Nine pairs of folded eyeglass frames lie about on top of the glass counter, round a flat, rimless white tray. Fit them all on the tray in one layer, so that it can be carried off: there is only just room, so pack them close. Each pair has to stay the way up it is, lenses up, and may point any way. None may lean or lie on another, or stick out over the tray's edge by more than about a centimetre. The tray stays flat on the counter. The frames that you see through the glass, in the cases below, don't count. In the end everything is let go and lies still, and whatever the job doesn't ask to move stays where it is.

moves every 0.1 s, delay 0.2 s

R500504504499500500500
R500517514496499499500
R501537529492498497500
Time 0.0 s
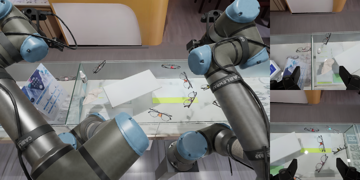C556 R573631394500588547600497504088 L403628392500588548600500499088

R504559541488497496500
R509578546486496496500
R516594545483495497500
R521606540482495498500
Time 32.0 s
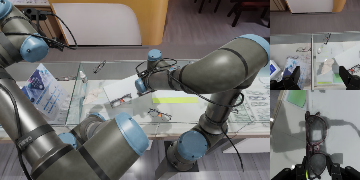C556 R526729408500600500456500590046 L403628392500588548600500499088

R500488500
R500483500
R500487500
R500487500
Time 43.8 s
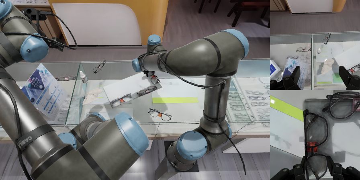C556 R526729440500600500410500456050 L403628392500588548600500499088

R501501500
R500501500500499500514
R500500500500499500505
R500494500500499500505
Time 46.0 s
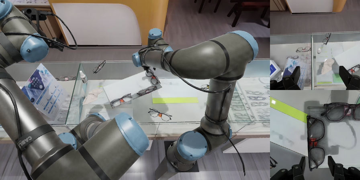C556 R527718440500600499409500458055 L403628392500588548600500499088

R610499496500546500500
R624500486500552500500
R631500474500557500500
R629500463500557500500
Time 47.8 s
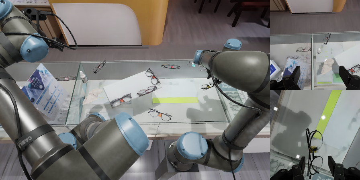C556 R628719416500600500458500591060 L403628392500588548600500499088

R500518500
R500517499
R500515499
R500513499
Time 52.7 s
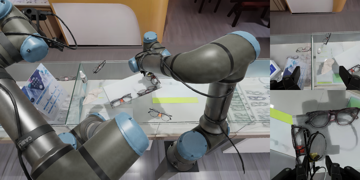C556 R517718431501600500409501460044 L403628392500588548600500499088

hold
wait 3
R500505500
R500510500
R500515500
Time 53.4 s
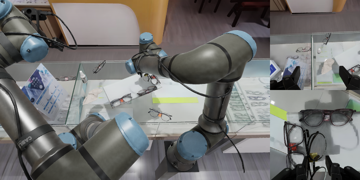C556 R514718430501600500411501455044 L403628392500588548600500499088

R501516500
R500510500
R500510500
R500511500
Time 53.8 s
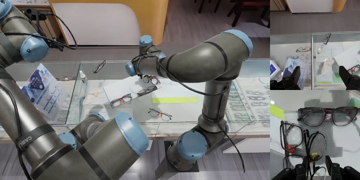C556 R514722430501600500411501455044 L403628392500588548600500499088

R500514500
R500513500
R500510500
R500508500
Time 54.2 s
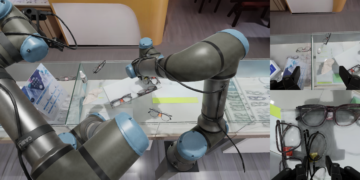C556 R514726430501600500411501455044 L403628392500588548600500499088

R500505501
R500504500
hold
hold
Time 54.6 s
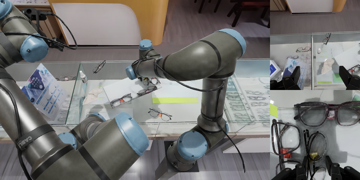C556 R514729430501600500411501455044 L403628392500588548600500499088

R500500501500499500514
R500500501500499500505
R500494501500500500505
R500487500
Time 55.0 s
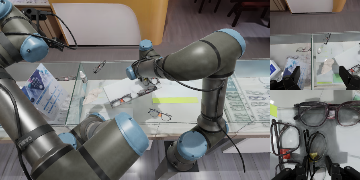C556 R514729430501600499411501455047 L403628392500588548600500499088

R500482501
R500485501
R500486501
R500485501
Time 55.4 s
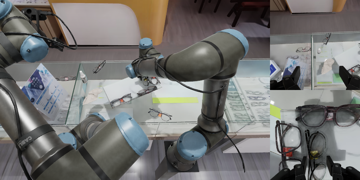C556 R514726430501600499411501455049 L403628392500588548600500499088

R500482501
R500482501
R500485501
R499491502
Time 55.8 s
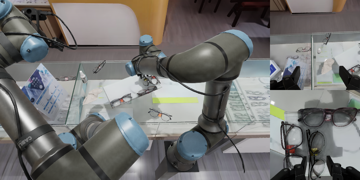C556 R514721430501600499411501455049 L403628392500588548600500499088

R499496501
R500498501
hold
hold
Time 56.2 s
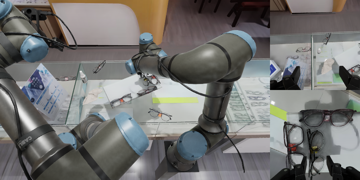C556 R514718430501600499411501455049 L403628392500588548600500499088

R499496491500497500500
R496491467499491499500
R494485432497482497500
R498483402495475495500
R509487385494470494500
R522495381493467494500
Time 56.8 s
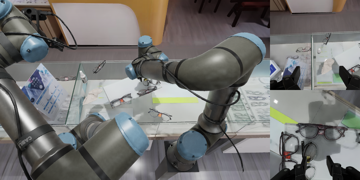C556 R513715414504600497418502443049 L403628392500588548600500499088

R534505389493467494500
R539513407494470495500
R537516430496476496500
R526513457497485497500
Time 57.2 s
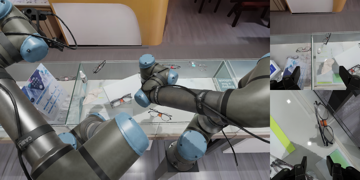C556 R523714374514599492447501415049 L403628392500588548600500499088

R512506482499493498500
R503501496
hold
hold
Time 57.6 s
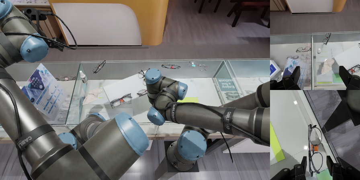C556 R532718359519598492463500407049 L403628392500588548600500499088

hold
hold
R500506500500500500512
R499512501500500500512
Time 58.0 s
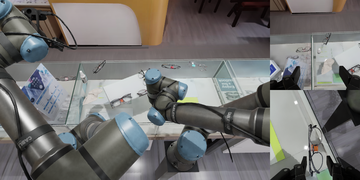C556 R532718359519598493463500407049 L403628392500588548600500499088

R499517501500500500511
R499517501
R500511500
R500510500
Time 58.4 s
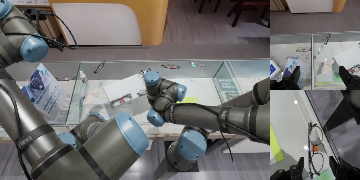C556 R532722359519598493463500407061 L403628392500588548600500499088

R500511500
R500514500
R500513500
R500509500
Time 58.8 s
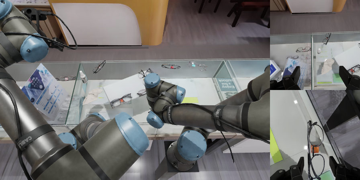C556 R532726359519598493463500407061 L403628392500588548600500499088

R500508500
R500505500
R500504500
R500501500500500500460
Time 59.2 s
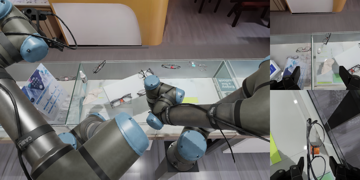C556 R532729359519598493463500407061 L403628392500588548600500499088

R500501500500500500460
R500500500500500500460
R501498500500500500460
R499499501500500500460
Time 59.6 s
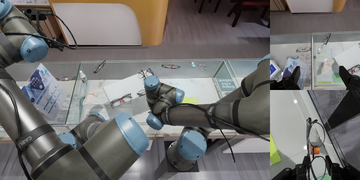C556 R532730359519598492463500407043 L403628392500588548600500499088

R499499501500500500460
R499499501500500500460
hold
hold
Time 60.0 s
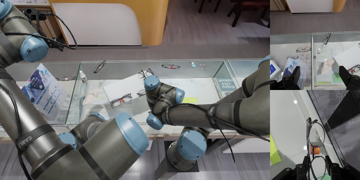C556 R532729359519598492463500407043 L403628392500588548600500499088

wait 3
R500499500
R500493500
R500487500
R500487501
R500487500
R500487500
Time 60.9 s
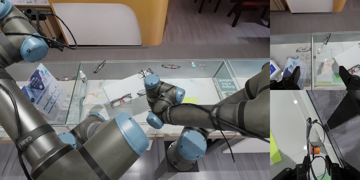C556 R532726359519598492463500407043 L403628392500588548600500499088

R500483500
R500484500
R500483500
R500486500
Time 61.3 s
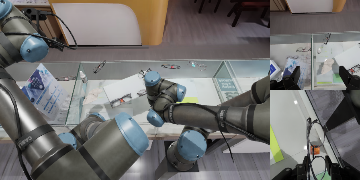C556 R532721359519598492463500407043 L403628392500588548600500499088

R500492500
R500498500
hold
hold
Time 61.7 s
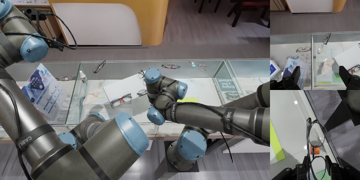C556 R532717359519598492463500407043 L403628392500588548600500499088

R497498503500501500490
R488492513500505500490
R476485528500510500490
R464481544500514500490
R457482559500517500490
R454486573500520500490
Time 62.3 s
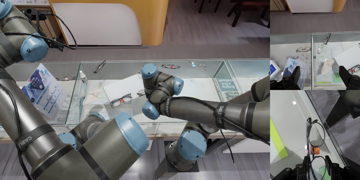C556 R526714366518598491456500410043 L403628392500588548600500499088

R456493583500522500490
R461502589499523500490
R468511590499522500490
R477518585499520500490
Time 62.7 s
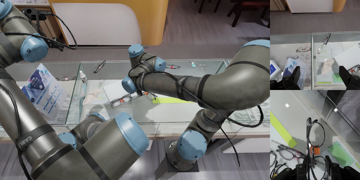C556 R509709392515598488435500424043 L403628392500588548600500499088

R484521574500517500490
R491520558500514500490
R496514536500509500490
R499507516499504500490
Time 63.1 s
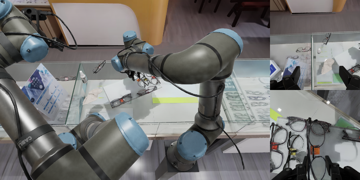C556 R500715421512598484419500441043 L403628392500588548600500499088

R500502503
hold
hold
hold
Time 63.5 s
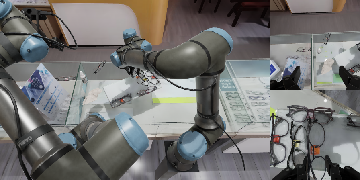C556 R499717428511598483416500446043 L403628392500588548600500499088

R500506499
R500511499
R500515500
R500516500
R500511500
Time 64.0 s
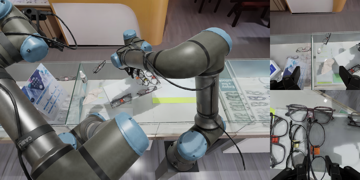C556 R499719428511598483416500446043 L403628392500588548600500499088

R500511499
R500511500
R500514500
R500513500
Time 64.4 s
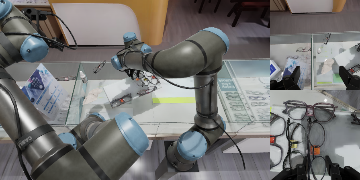C556 R499724428511598483416500446043 L403628392500588548600500499088

R500510499
R500509499
R500506500
R500504500
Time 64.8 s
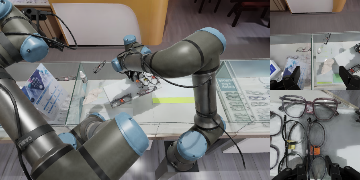C556 R499728428511598483416500446043 L403628392500588548600500499088

hold
hold
R500501500500500500514
R500500500500500500505
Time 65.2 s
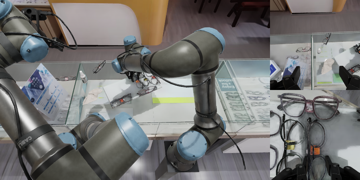C556 R499729428511598483416500446043 L403628392500588548600500499088

R500494500500500500505
R500488500
R500482500
R499485501
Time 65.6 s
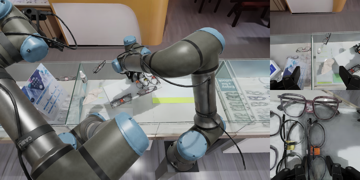C556 R499728428511598482416500446048 L403628392500588548600500499088

R499485501
R499485501
R500481500
R499481500
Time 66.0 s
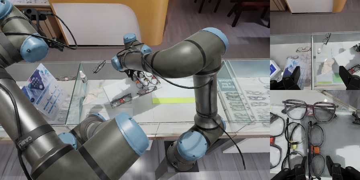C556 R499724428511598482416500446048 L403628392500588548600500499088

R499484501
R499491501
R499496501
R500498500
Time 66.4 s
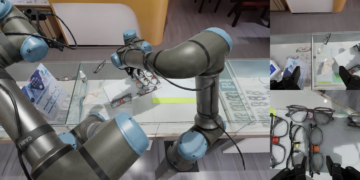C556 R499718428511598482416500446048 L403628392500588548600500499088

R500498500
R500498500
R499498501
R499498501
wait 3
R501499501501501500500
R506499504501505500500
R513500509501510499500
R522500515502516499500
R528501519502520498500
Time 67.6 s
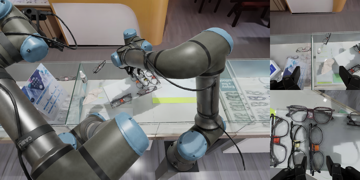C556 R500717429510598483414500449048 L403628392500588548600500499088

R536501523503525498500
R542502526503529498500
R549501528504533498500
R555501528504536497500
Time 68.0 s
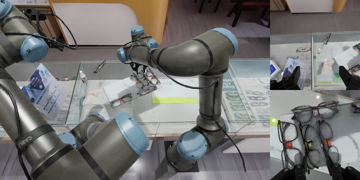C556 R510717436508598483404503473048 L403628392500588548600500499088

R561501528503539497500
R566502527503541497500
R570502526504543497500
R574502523504544497500
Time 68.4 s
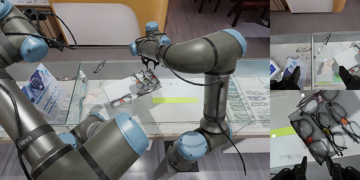C556 R530717447503599486402506519048 L403628392500588548600500499088

R577501521504545497500
R580501517503545497500
R580501513503545497500
R580502509503544497500
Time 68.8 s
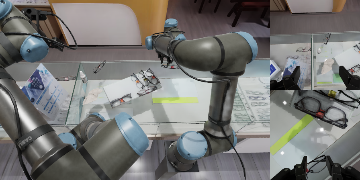C556 R556717456500599490427507568048 L403628392500588548600500499088

R579502506503542498500
R577502502503541498500
R573501499503539498500
R567501496502536498500
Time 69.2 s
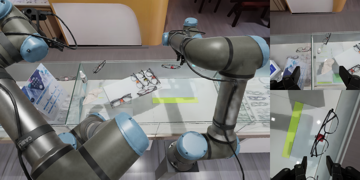C556 R585718460498600494474505596048 L403628392500588548600500499088

R562501494502532498500
R556502493502529499500
R548502492502525499500
R539502493501520499500
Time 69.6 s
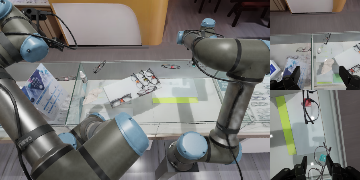C556 R609717459499600498518502598048 L403628392500588548600500499088

R527501494500514499500
R517501496500509500500
R508501498500504500500
R502502500
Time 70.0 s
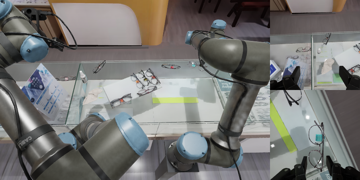C556 R622718457500600500541500591048 L403628392500588548600500499088

hold
hold
hold
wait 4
R500506499500500500518
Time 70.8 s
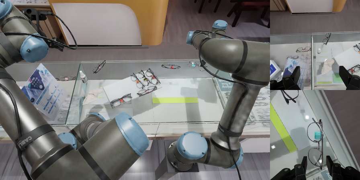C556 R623718457500600500543500590048 L403628392500588548600500499088

R500512498500500500518
R500517498500500500517
R500517499
R501517499
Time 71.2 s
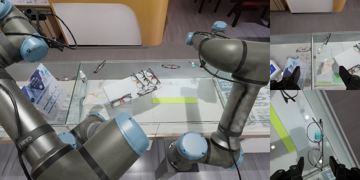C556 R623720457500600500543500590064 L403628392500588548600500499088

R500516499
R500515499
R500513499
R500510499
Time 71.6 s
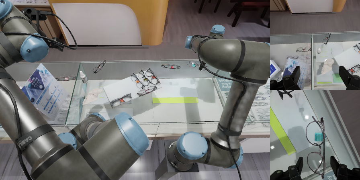C556 R623726457500600500543500590066 L403628392500588548600500499088

R500508499
R500505499
R500504499
R500502499499500500460
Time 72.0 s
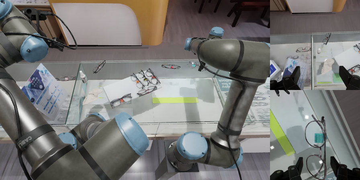C556 R623729457500600500543500590066 L403628392500588548600500499088

R500502499499500500460
R500501499500500500460
R500500499500500500460
R500500499500500500460
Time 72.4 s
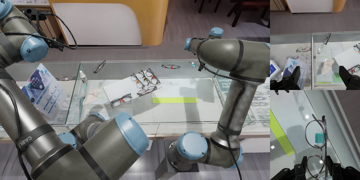C556 R623730457500600500543501590047 L403628392500588548600500499088

R500500498500500500460
R500500499500500500460
hold
hold
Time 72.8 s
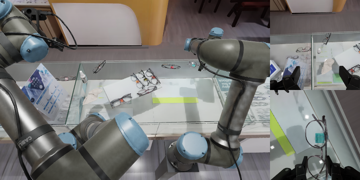C556 R623730457500600500543500590045 L403628392500588548600500499088

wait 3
R500499500
R500493500
R500487500
R501486501
